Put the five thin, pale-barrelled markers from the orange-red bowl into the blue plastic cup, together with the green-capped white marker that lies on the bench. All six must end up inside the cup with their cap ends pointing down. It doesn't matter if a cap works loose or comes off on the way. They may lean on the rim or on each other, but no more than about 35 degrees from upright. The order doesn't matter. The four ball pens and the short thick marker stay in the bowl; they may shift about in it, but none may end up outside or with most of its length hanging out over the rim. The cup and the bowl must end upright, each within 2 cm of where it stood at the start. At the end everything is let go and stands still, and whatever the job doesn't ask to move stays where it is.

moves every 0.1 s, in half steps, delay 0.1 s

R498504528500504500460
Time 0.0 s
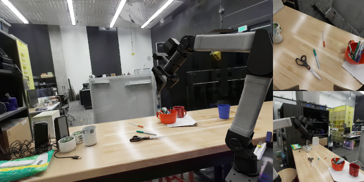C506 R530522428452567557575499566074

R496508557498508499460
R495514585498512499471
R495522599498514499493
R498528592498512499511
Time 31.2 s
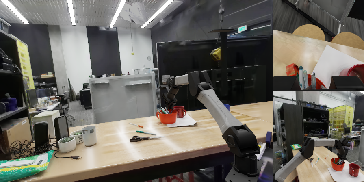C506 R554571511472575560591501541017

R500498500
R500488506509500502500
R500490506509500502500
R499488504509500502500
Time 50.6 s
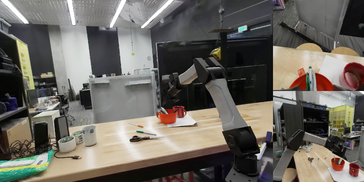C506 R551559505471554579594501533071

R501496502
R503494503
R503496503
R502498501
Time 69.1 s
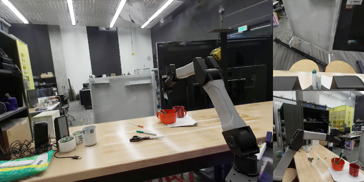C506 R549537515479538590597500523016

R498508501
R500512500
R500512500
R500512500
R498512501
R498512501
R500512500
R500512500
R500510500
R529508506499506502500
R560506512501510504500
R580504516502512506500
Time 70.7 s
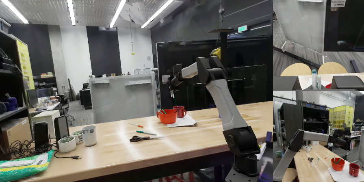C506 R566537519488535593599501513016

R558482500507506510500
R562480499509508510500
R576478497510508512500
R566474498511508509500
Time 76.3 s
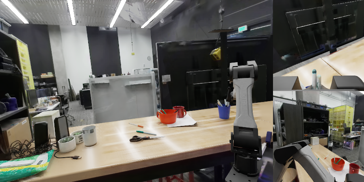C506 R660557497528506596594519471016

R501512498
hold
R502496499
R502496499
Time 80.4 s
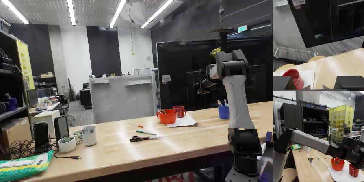C506 R611542504495536593599517499025

R425500493485484490500
R423512485481484491500
R414512483478480490500
R434506488485484490500
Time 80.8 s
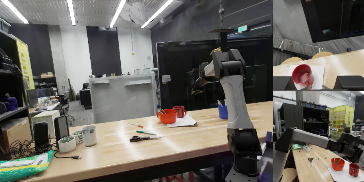C506 R599541504487543590599515507025

R427510486484482488500
R425520480482482489500
R416526474480480487500
R432522480484484488500
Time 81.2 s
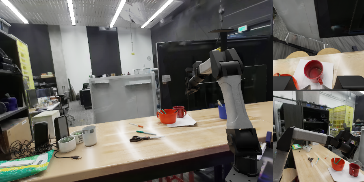C506 R588541502481548585598513515025

R431524476483482486500
R432526474482482487500
R423528470481478485500
R439526476483482486500
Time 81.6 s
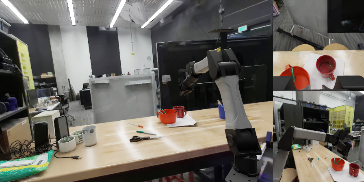C506 R576542499474554580597511524025

R435534471483480486500
R434544467481480485500
R426548461479478483500
R441542469483482484500
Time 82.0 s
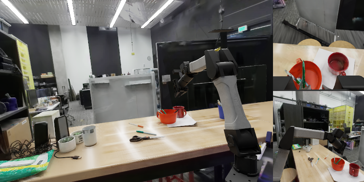C506 R566544494469560574594509533025

R439542468483480484500
R441548463483480484500
R433554457480476483500
R448550465483482484500
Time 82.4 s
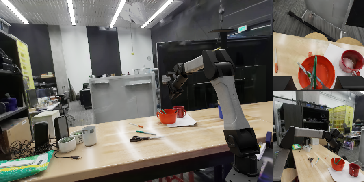C506 R555546489465565567591507541025

R445554460482480482500
R445558455482478482500
R441562448482476480500
R452556458484480482500
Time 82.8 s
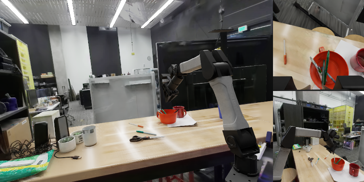C506 R546549483461570559586505550025

R455566451482478480500
R457574444481478478500
R452584435479474477500
R463576444482478480500
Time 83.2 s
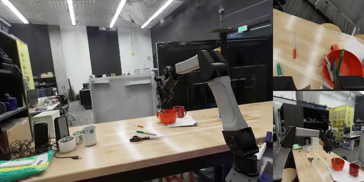C506 R538553477459575552581503558025

R462574442482478480500
R464574442483476478500
R458580433483474476500
R469572444484478480500
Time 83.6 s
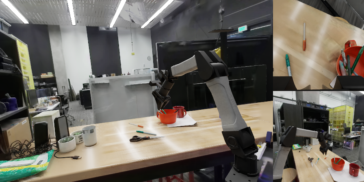C506 R531559469458580544575502567025

R470576438484476480500
R474576439485476477500
R473578437485476477500
R477570442488478479500
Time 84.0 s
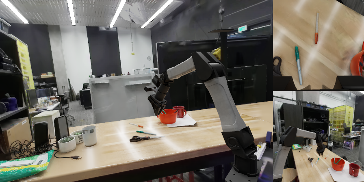C506 R525565461459584535567502574025

R481564447488480481500
R489560455489482482500
R494556464491484484500
R496554466491486484500
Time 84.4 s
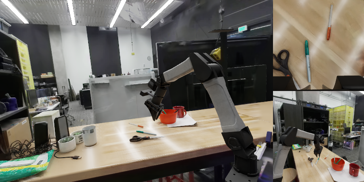C506 R521569454460587529561502579025

R497552468491488484500
R496548472494488485500
R498546471494488485500
R499546473494488485500
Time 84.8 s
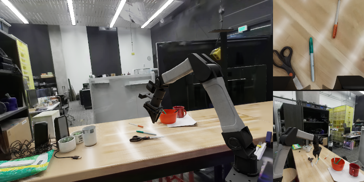C506 R519572451461589526558502582025

R497544474494488487500
R500542477494490487500
R503540480495492489500
R504536486495494489500
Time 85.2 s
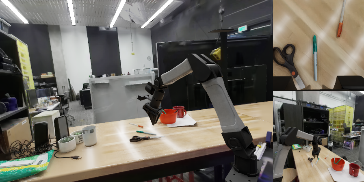C506 R519574449462589524556501583025

R503532489495494489500
R503532489495494491500
R504530491495494491500
R502524491498494492500
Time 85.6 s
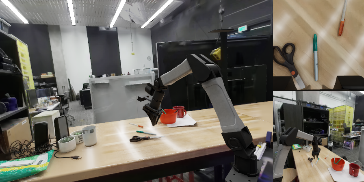C506 R519576448463590523555501584025

R502518491498496494500
R502508493
R501504498
hold
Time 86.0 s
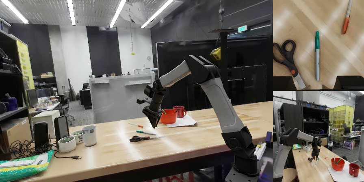C506 R519578447465591521553501585025

hold
R495520506
R489534512
R487536512
R484534515
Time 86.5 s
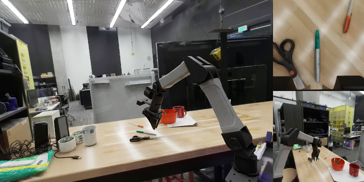C506 R519581447466592520553501585025

R482524516
R478518519506500505500
R480514516506500505500
R483514513504500505500
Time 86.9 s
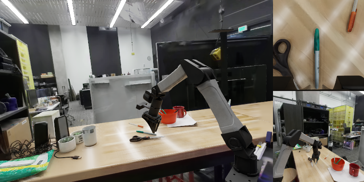C506 R518587448467593519553501585025

R485512513504500505500
R487508512504500505500
R486508510
R488510508
